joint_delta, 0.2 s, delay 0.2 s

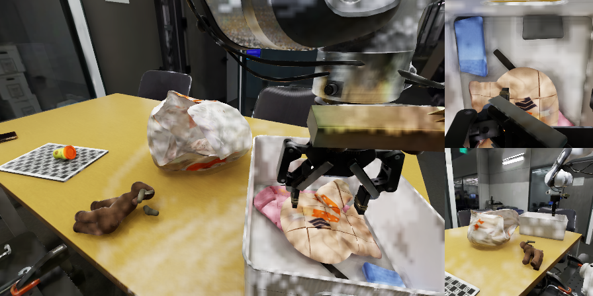R joints -34 8 1 -123 -2 132 -59, 468 -309 169, -1 -1 -100, -46 89 -1, 82. Camera 178 -340 409, 70 54 -47, 60 -80 -2

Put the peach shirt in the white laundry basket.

R499428500523511407482500
